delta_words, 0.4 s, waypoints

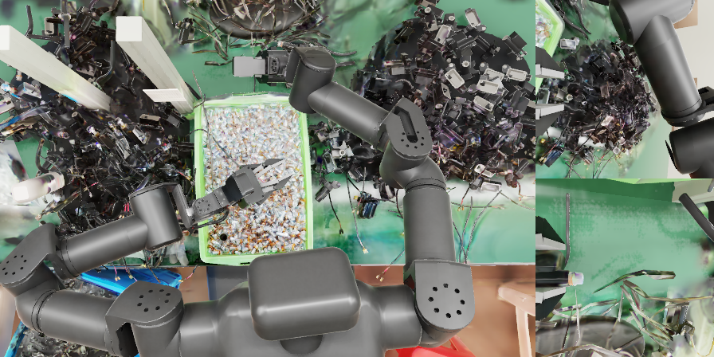R -17 1250 390, -37 89 27, 0 -28 96, 39. L 33 1063 93, 83 37 42, 45 0 -89, 28. Camera 1321, 0 100 7, 100 0 0

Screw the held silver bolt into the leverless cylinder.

R down 9 away 1 tipaway 0 close 39 L right 0 open 1
